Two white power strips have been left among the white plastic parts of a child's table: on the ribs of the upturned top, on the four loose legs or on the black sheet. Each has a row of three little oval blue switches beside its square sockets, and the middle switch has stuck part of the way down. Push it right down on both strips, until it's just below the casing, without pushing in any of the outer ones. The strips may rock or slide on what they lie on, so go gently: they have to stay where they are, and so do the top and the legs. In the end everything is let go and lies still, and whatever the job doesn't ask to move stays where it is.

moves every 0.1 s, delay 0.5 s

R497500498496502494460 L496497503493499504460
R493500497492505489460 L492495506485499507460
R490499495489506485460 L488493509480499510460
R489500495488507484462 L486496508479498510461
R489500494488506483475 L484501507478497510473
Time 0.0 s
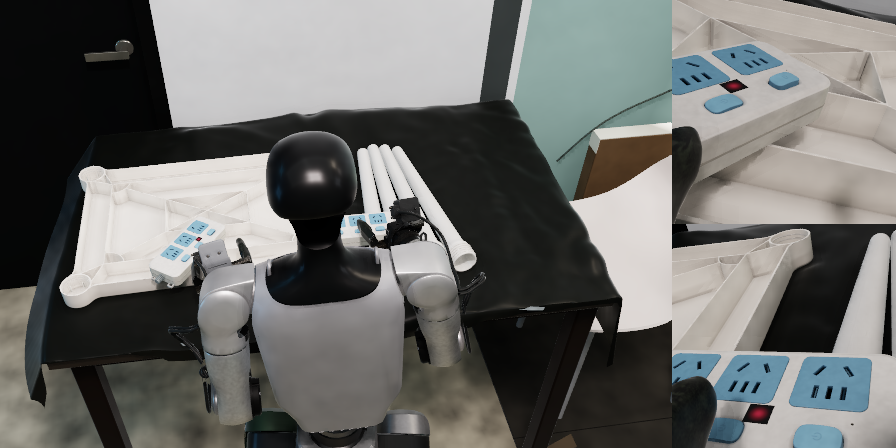C542 R518735511458516589591502542072e541726424 L441737490476510597595480525072e458732400

R489502493488507483493 L483503507478497510491
R491504493487507483500 L483506506477497510500
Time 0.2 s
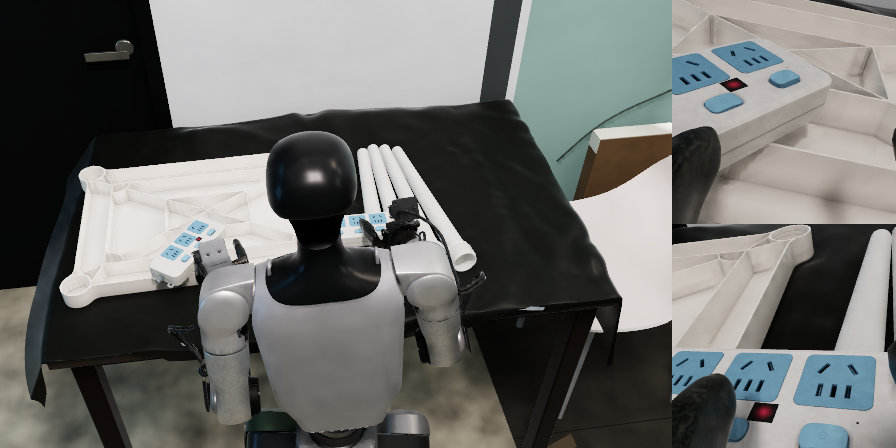C542 R517735510460522589591500541038e541726424 L440736491476516596595485526039e457732402

R492505493488507484500 L484507505478498509500
R497505495491505488500 L488508502484498506500
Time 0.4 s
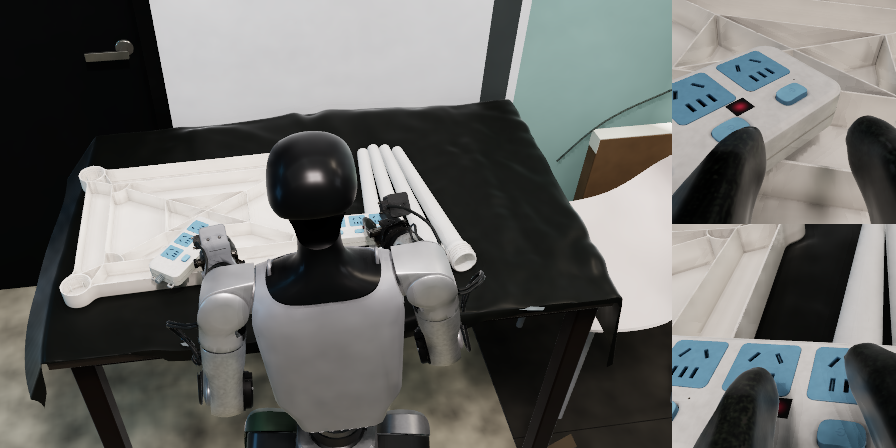C542 R515735510466531589593494537007e540726425 L438735493475525593596495527009e453732407

R499506495492505488500 L489509501485498505500
R498504496493505489500 L491507502486498505500
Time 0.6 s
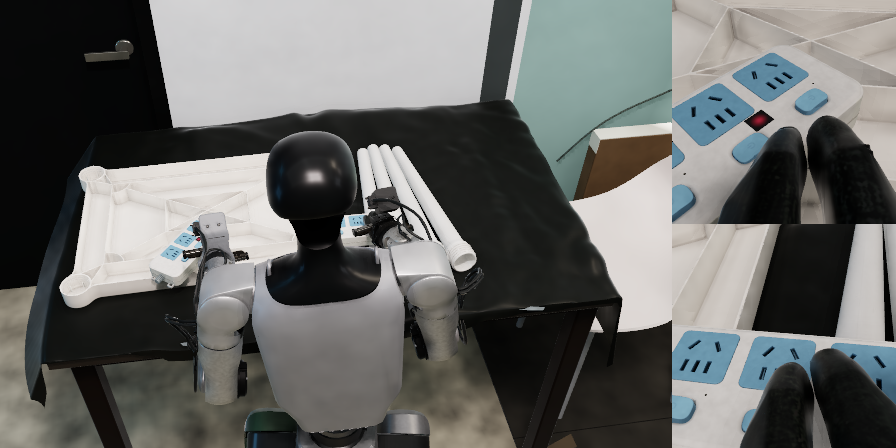C542 R513735509473541587593487535000e538726429 L436734495471535589596505529000e451732413

R497503497492505488500 L491505503486498507500
R500507498494504492500 L494508501491498504500
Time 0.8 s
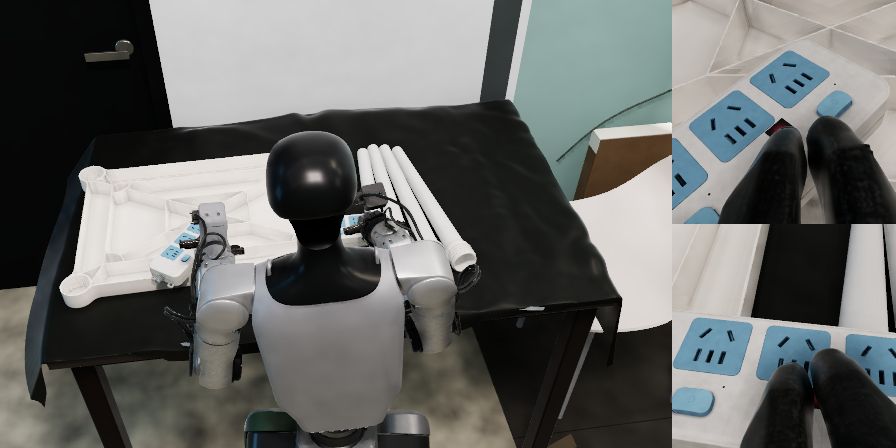C542 R510735508479549585593482533000e535726432 L434734497468543584595515528000e448731420

R503509500497502495500 L495509501495499502500
R503510501 L495507502
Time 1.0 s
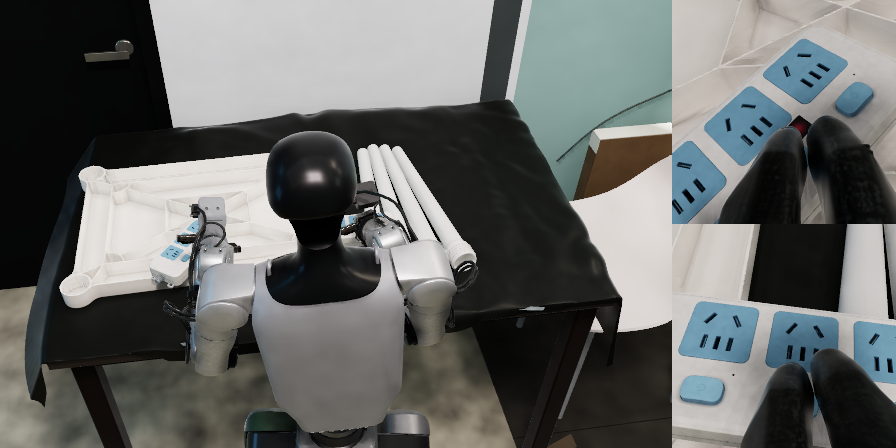C542 R510736507485554583592477532000e533725435 L432736497466550580594519528000e447729424

R501505502 L496503503
R500502502 L497499502
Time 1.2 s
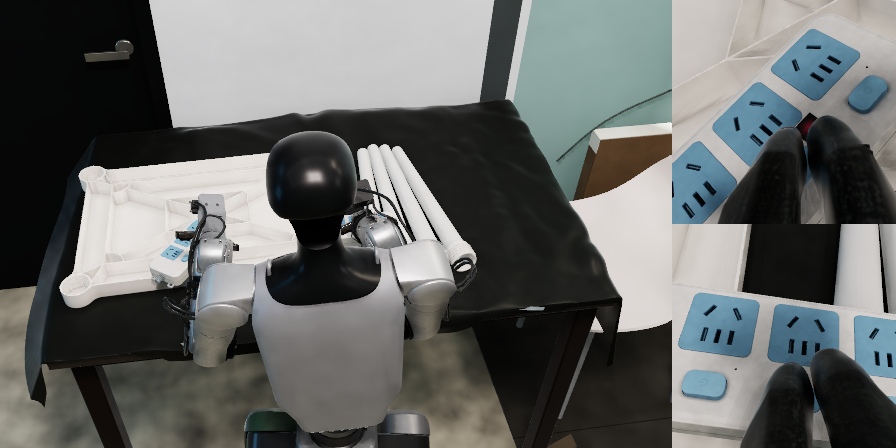C542 R508736507490558581591473531000e531724437 L431736498464555576593525526000e446728427

L497497502
L497497502
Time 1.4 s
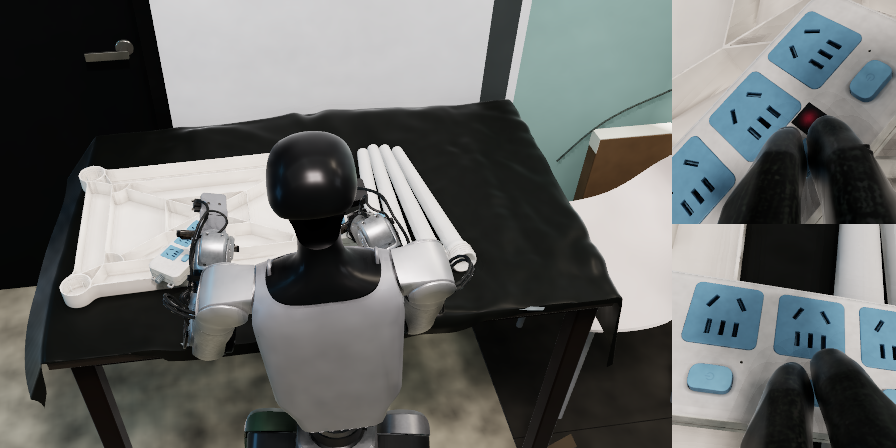C542 R509737506493561579591471530000e530724438 L431739498463558573593527525000e445727428

L497497501
L497497502
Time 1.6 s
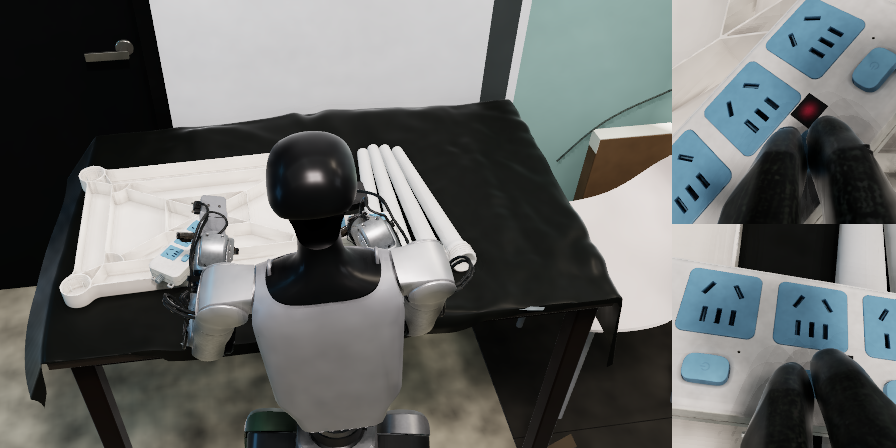C542 R509739506493561579591472531000e530724438 L430740498463558573593527525000e445727428

L498497502
L498498501
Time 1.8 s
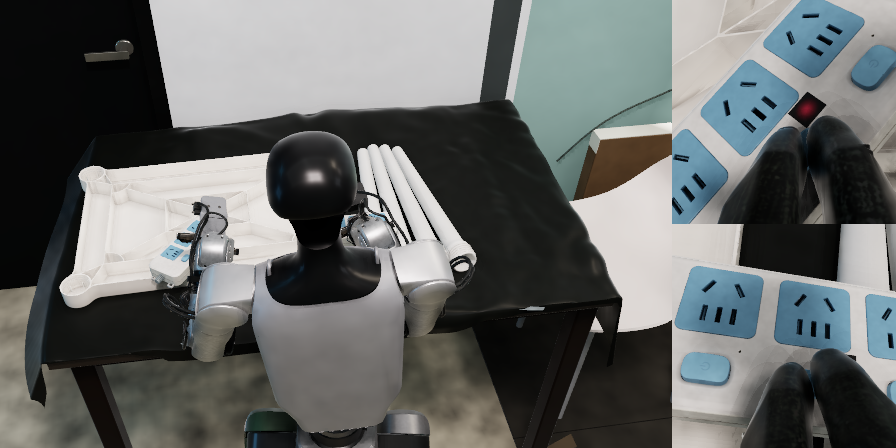C542 R509739506493561579591471530000e530724438 L430740498463558573593527525000e445728428

L499498501
hold
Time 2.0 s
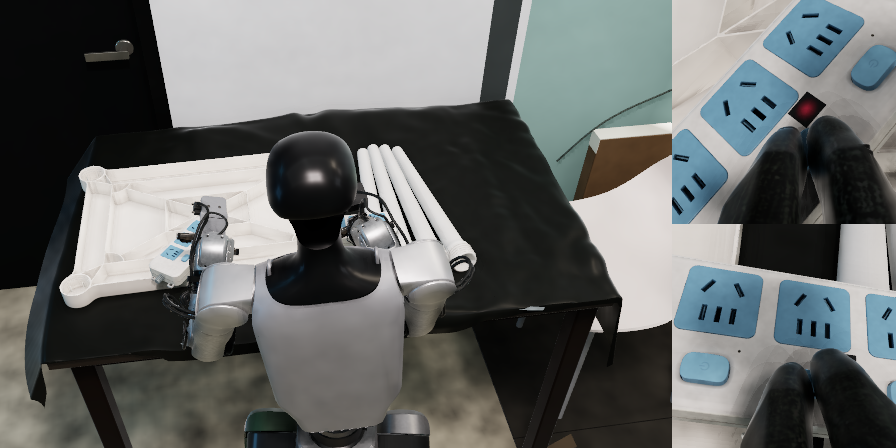C542 R509739506493561579591471530000e530724438 L430740498463558573593527525000e445728428

hold
hold
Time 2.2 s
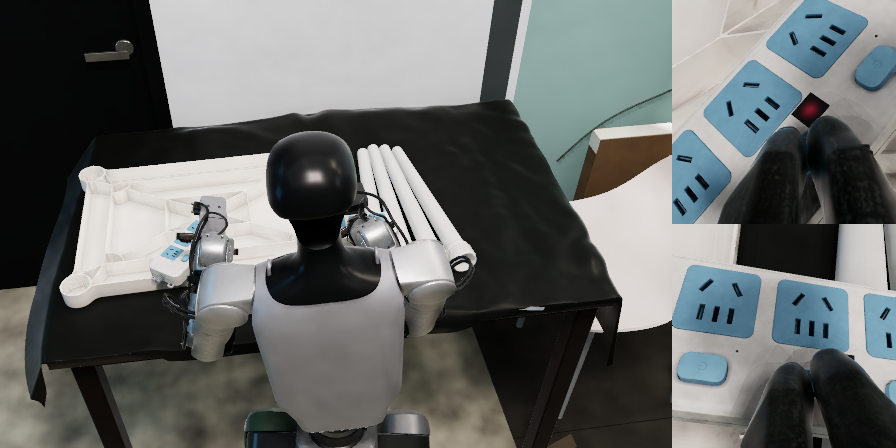C542 R509739507493561579591471530000e530724438 L430740498463558573593528525000e445727428

hold
R501502500 L499502498
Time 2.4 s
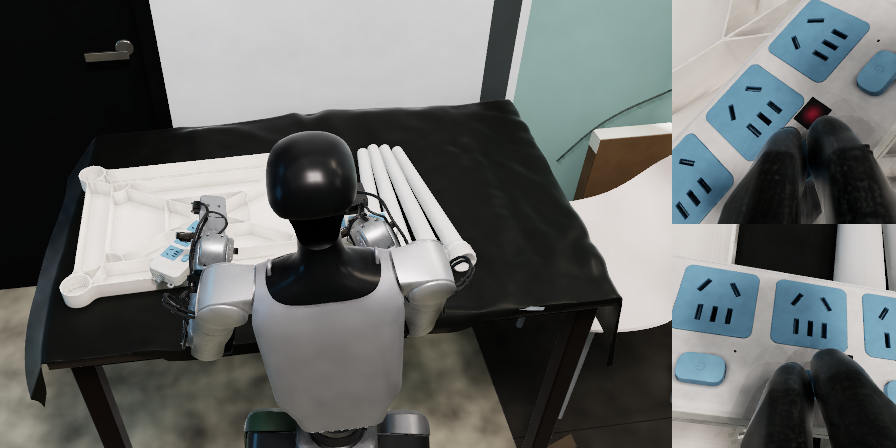C542 R509739507494561579591470530000e530724438 L430740498463557573593528526000e445727428

R503504500499500499500 L498504496499499500500
R503505500498501499500 L498506496498499500500
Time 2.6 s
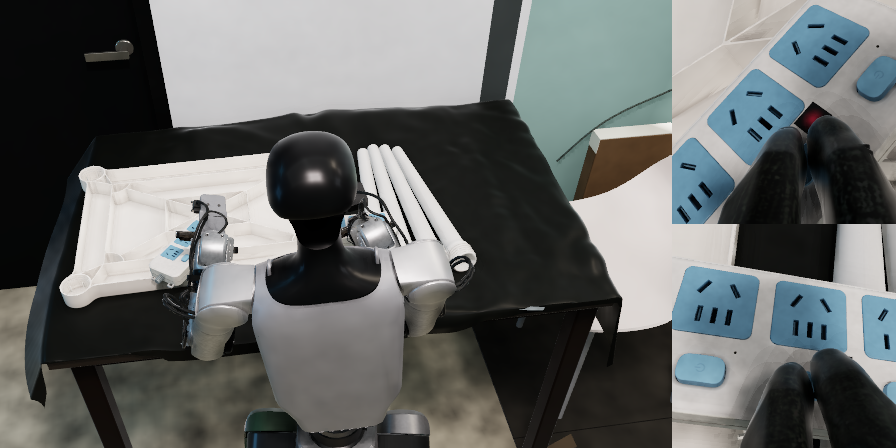C542 R509739507494561579591470530000e530724438 L430739498463557573593528526000e445727428

R503507499497501499500 L499505498
R502507499497501499500 L499506498498499500500
R502507499497501499500 L499506498498499500500
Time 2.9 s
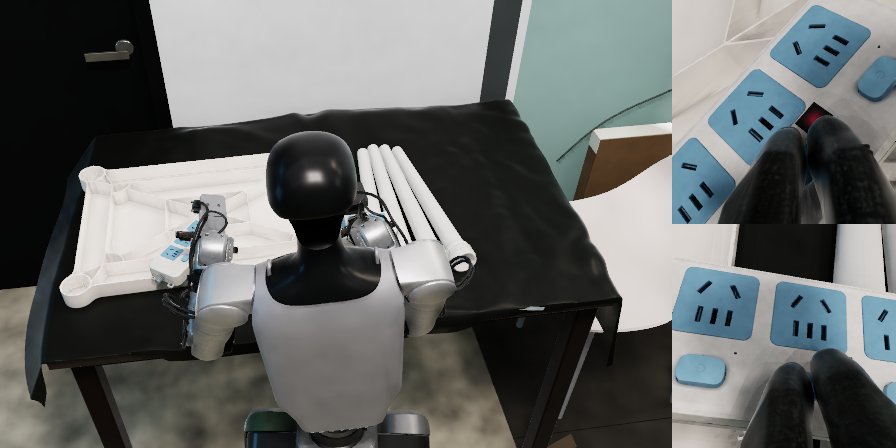C542 R509739507494560579591470530000e530724438 L430739498463557573593528526000e445727428

R502506499 L500505499
R502504498 L500504499
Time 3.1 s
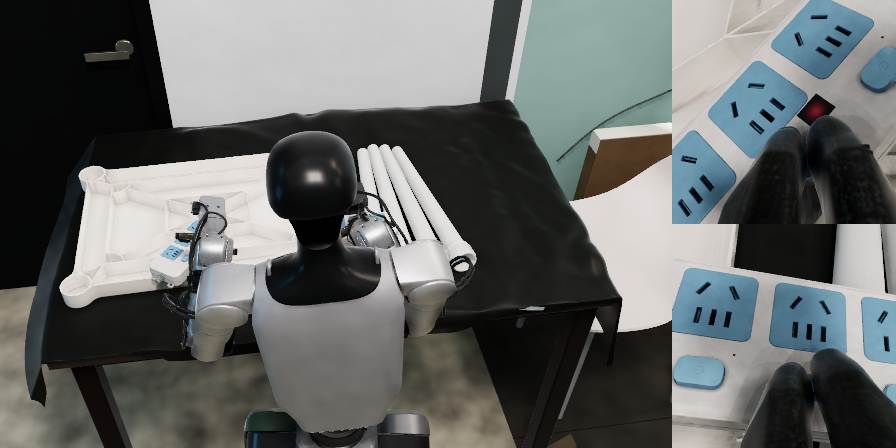C542 R509739507494561579590470530000e530724438 L429740498462558572592528526000e445727428

R502502498 L501501499
R501500498499500501500 L502499499500501500500
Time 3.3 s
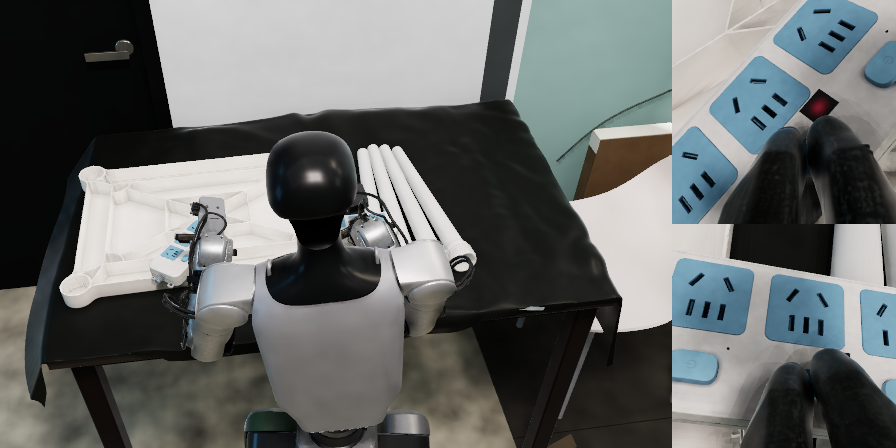C542 R510740507495562578590469530000e530724438 L429741497462559572592528526000e445728428

R500498499501500501500 L503496500501501500500
R499494499502499502500 L504494501503501500500
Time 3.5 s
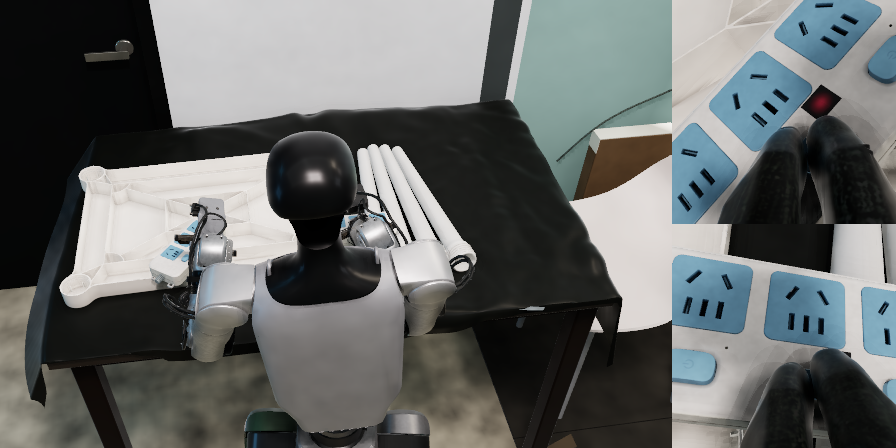C542 R510741507495562578590469530000e530724438 L429741497461559571592528527000e445728428

R498492500503499502500 L504492501503502500500
R497491500503499503500 L504490502504502500500
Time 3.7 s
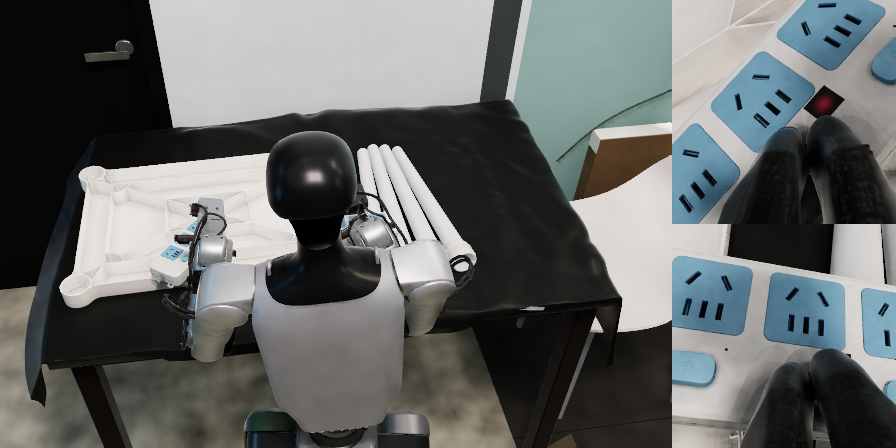C542 R510741507496562578590469530000e530724438 L429741498461559571592529527000e445727428

R499489498504500502518 L503488499505501501518
R501485495506500501518 L503486496505500502518
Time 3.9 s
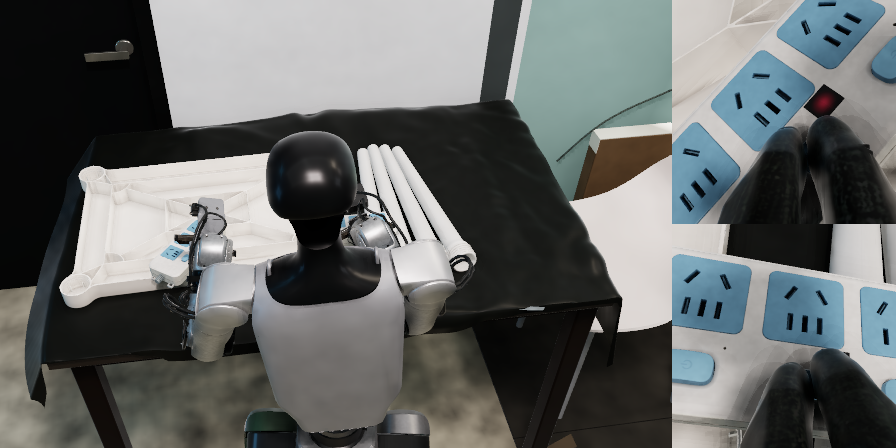C542 R510741507495562578590469530000e530724438 L429741497461558571592529527000e445727428

R504483488507500500540 L504484489505500503540
R504484482508500500540 L506483483505500504540
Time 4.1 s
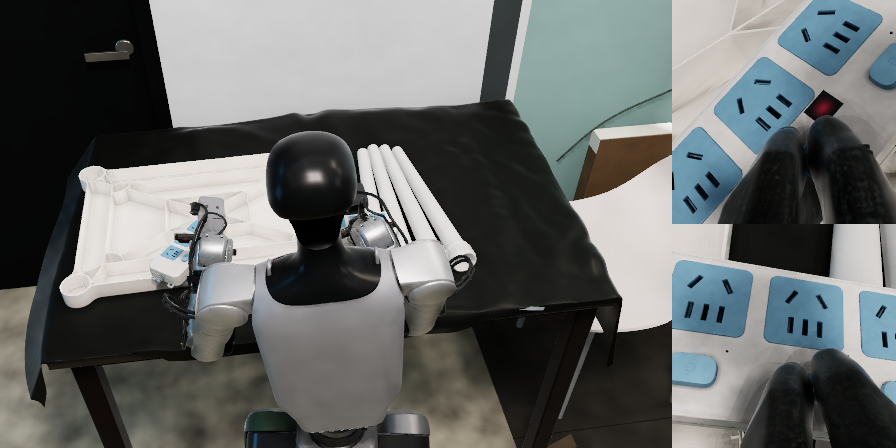C542 R509739507494560579591470530000e530724438 L429739498462557573592528527000e445727428

R503487483506501500540 L507487483505500503540
R501490486504500500522 L508491488503500502524
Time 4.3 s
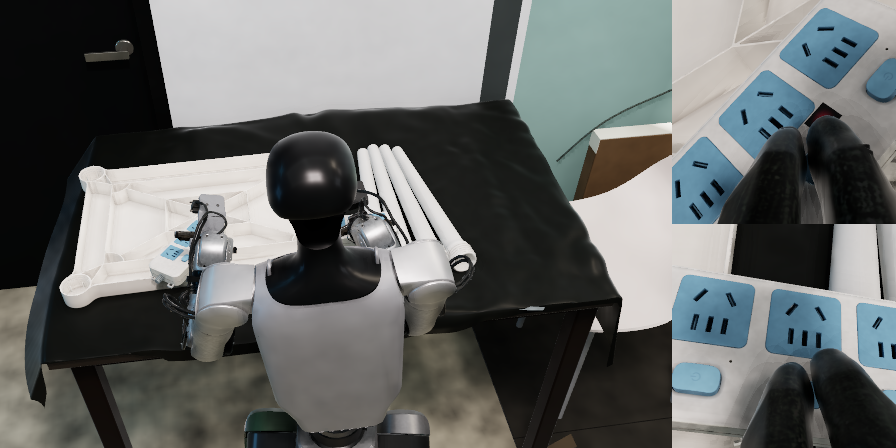C542 R509737507493559581591470529005e530724438 L430737498462555574592528527005e445728428

R502494490502500500509 L507495491502500501511
R501497490501500500500 L506497492
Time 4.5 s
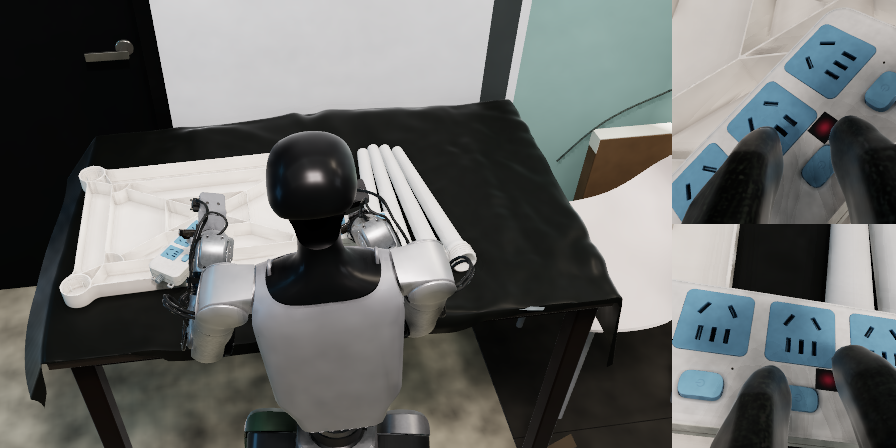C542 R509734506493555583591469528030e531724436 L430735497461552576592529528029e445728426

R502498491501501500500 L506498492501500501500
R502498491501501499500 L506498492e498501494
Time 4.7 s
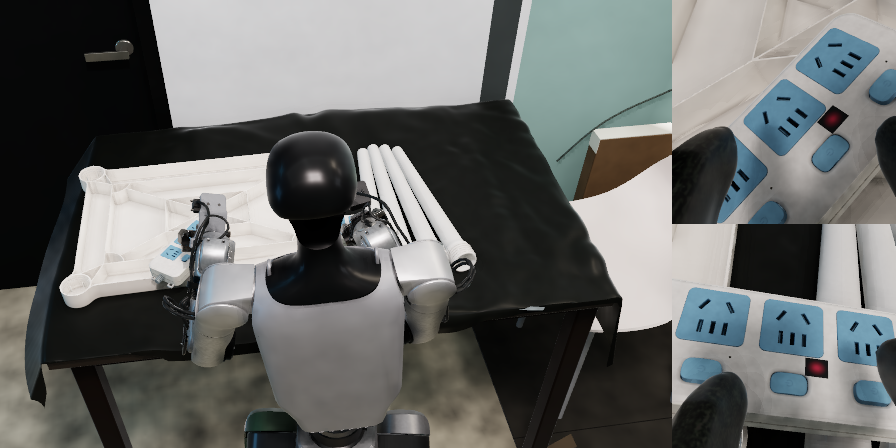C542 R510732503493551586591468526062e531725434 L431732493459548578591530529060e446729425

R502498491501500499500 L505499492501500501500e498501493
R502500493 L507501495
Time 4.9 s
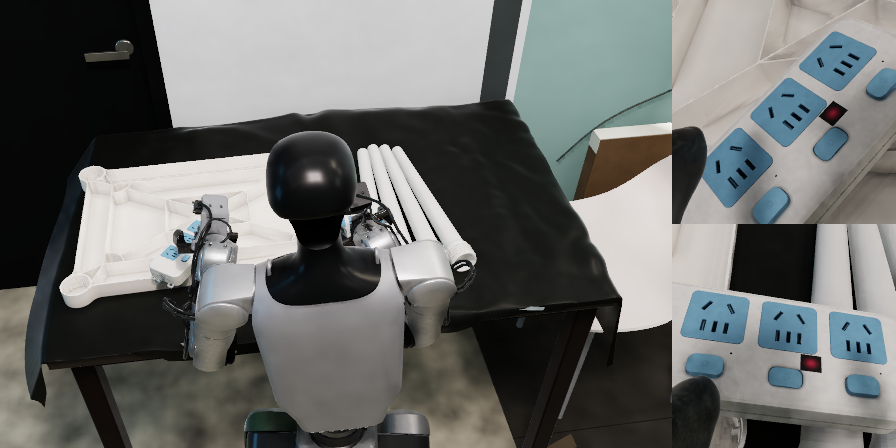C542 R510730501493550587591467526070e532726433 L432730492459547578591530530070e447729424

R501501496 L503501497
R501502498 L503501499
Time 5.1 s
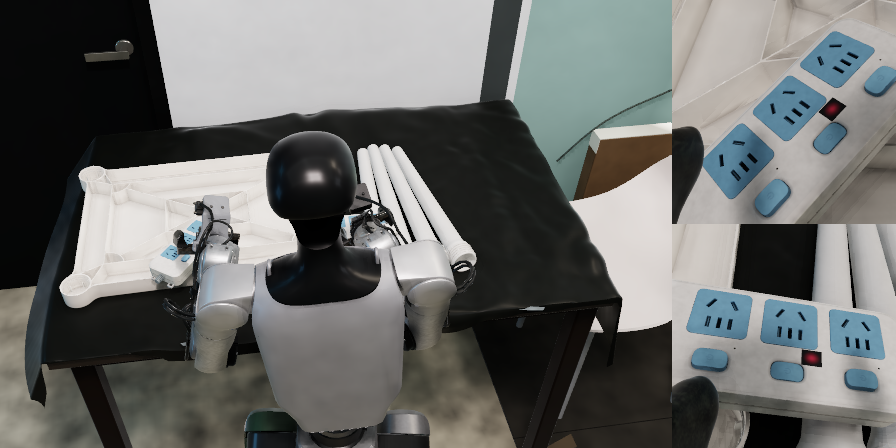C542 R510729500494549587591467525070e532726432 L432730491458546579590530530070e447730423

R501502498 L503502499
R501502498 L503502499
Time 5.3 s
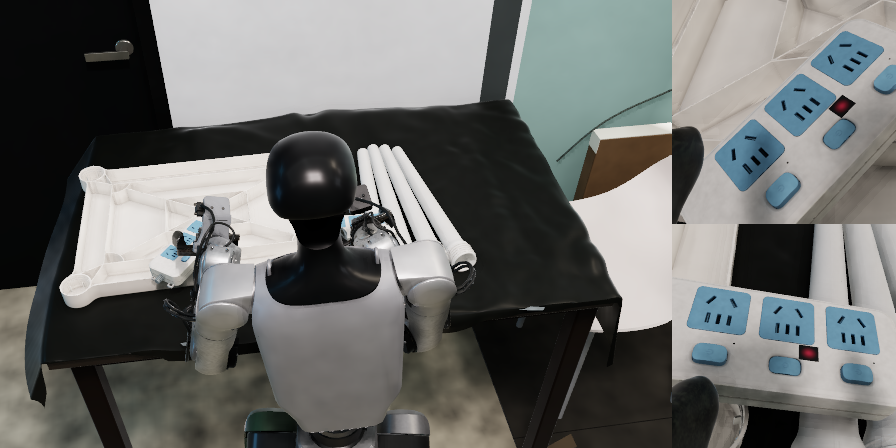C542 R510729498494548588591466525070e532726431 L433729489458545579590531531070e447730422

R501502498 L503502500
R501502499 L503501500
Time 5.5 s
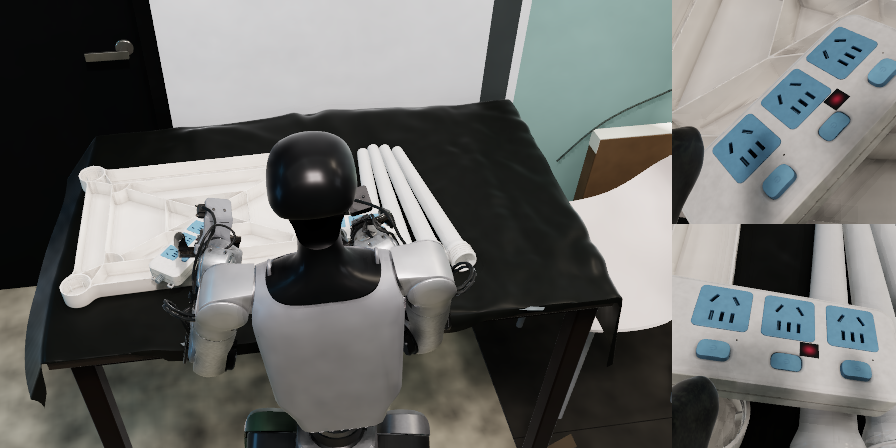C542 R510729498493547588591466525070e532726431 L433729489457544579590531531070e447730422

L502501500
hold
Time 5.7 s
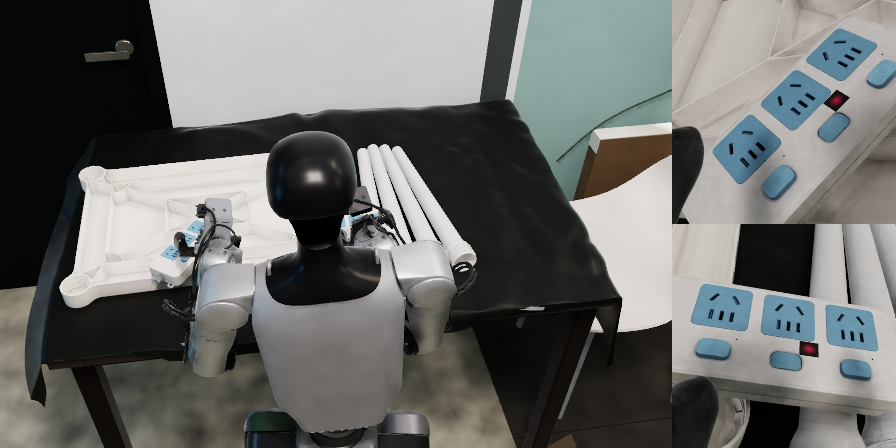C542 R510729498494547588591466525070e532726431 L433729489457544579590531531070e447730422

hold
hold
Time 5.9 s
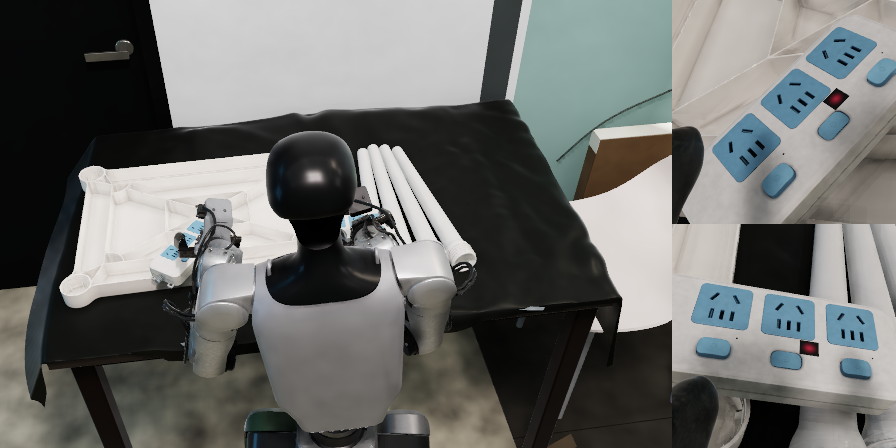C542 R510729497494548588591466525070e532726430 L433729489457544579590531531070e447730421

hold
hold
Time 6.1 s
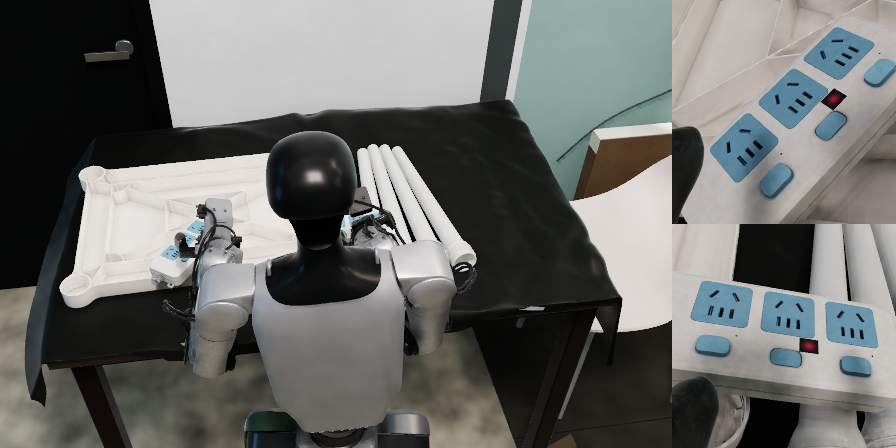C542 R510729497494548588591466525070e532726430 L433729489457544579590531531070e447730421

hold
hold
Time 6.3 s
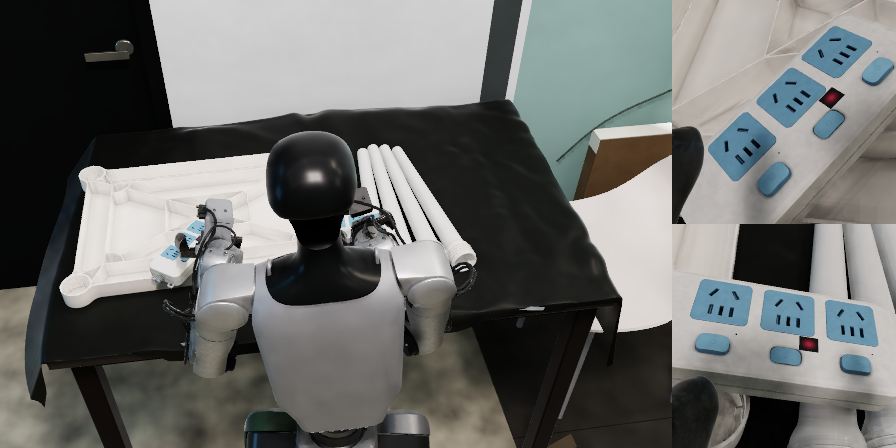C542 R510729497494548588591466525070e532726430 L433729489458545579590531531070e447730421

hold
hold
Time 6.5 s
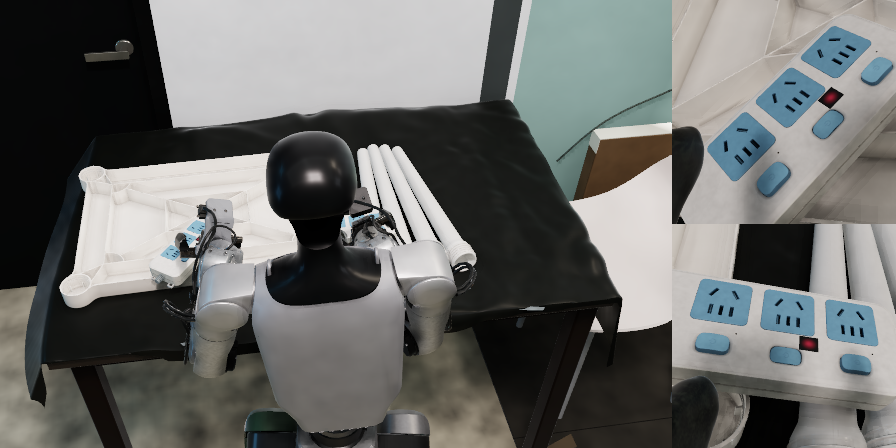C542 R510729497494548587591466525070e532726430 L433729489458545579590531531070e447730421

hold
hold
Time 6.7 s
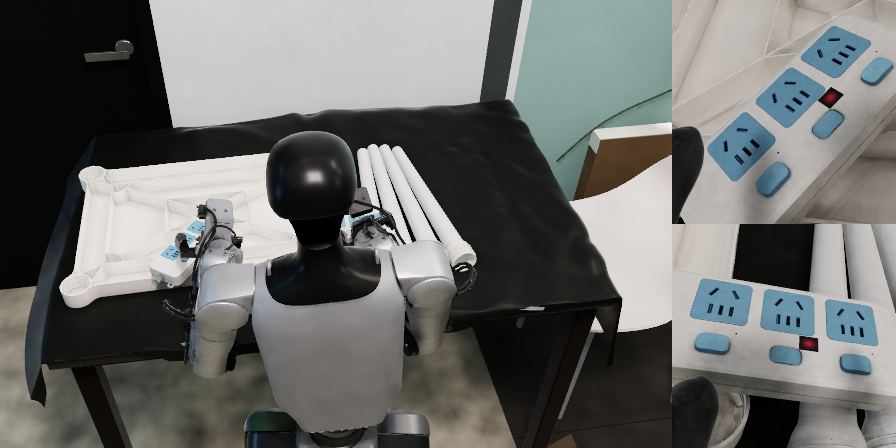C542 R510729497494548587591466525070e532726430 L433729489458545579590531531070e447730421

hold
hold
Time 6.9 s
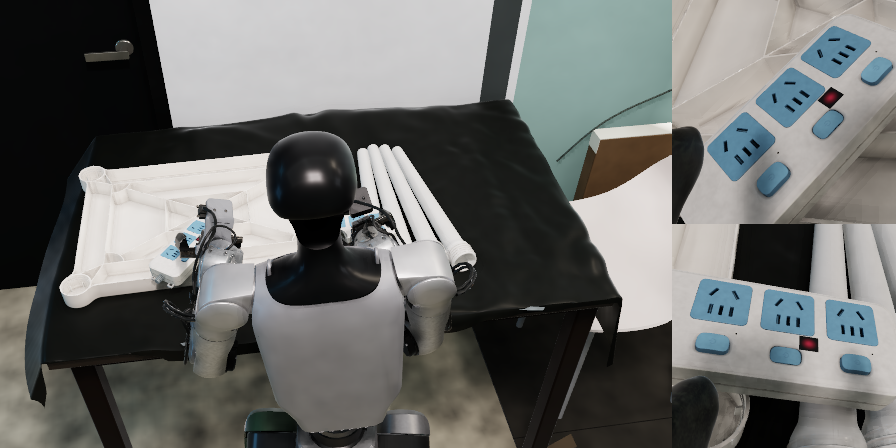C542 R510729497494548588591466525070e532726430 L433729489458545579590531531070e447730421

hold
hold
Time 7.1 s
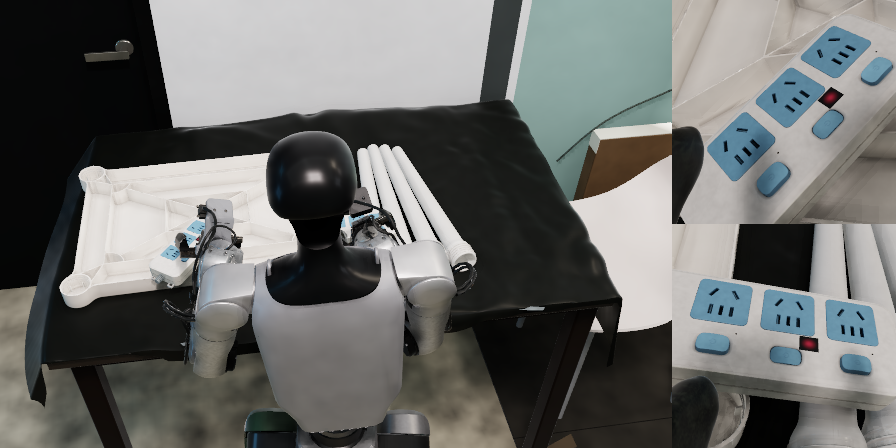C542 R510729497494548588591466525070e532726430 L433729489458545579590531531070e447730421

done
